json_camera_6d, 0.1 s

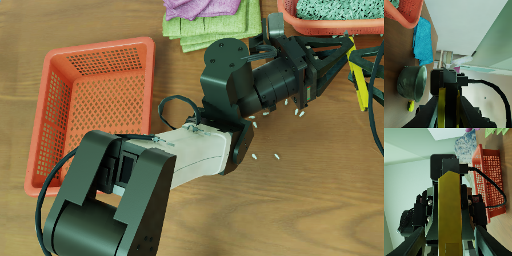R 230 -85 731, -89 -27 37, 20 50 84, 41. L 214 -111 752, 90 -43 5, -19 -50 -84, 17. Camera 852, -27 -40 -88
{"right": {"position": [0.230, -0.085, 0.731], "rotation": [0.415, -0.823, 0.388, 0.199, 0.498, 0.844], "gripper": 0.041}, "left": {"position": [0.214, -0.111, 0.752], "rotation": [-0.392, -0.749, 0.534, -0.189, -0.502, -0.844], "gripper": 0.017}}

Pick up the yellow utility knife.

{"right": {"position": [0.229, -0.083, 0.731], "rotation": [0.420, -0.817, 0.394, 0.191, 0.504, 0.842], "gripper": 0.040}, "left": {"position": [0.212, -0.113, 0.749], "rotation": [-0.396, -0.751, 0.528, -0.194, -0.493, -0.848], "gripper": 0.000}}
